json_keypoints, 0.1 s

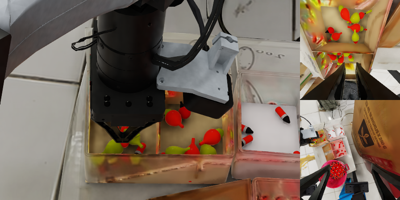R 279 -181 306, 45 -2 -89, -1 -100 1, 98. L 421 116 58, 0 1 -100, -94 -34 0, 26. Camera 0 -3 703, 57 13 -81, 30 -95 6
{"right": {"points": [224.3, -178.9, 412.8, 279.4, -121.9, 305.0, 278.0, -240.1, 306.7]}, "left": {"points": [420.6, 114.7, 178.4, 399.1, 108.4, 58.3, 442.1, 123.7, 58.5]}}

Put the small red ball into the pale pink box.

{"right": {"points": [224.2, -178.9, 412.9, 279.3, -122.0, 305.1, 277.9, -240.2, 306.8]}, "left": {"points": [425.9, 75.1, 211.6, 425.9, 75.3, 90.0, 461.2, 91.9, 96.4]}}
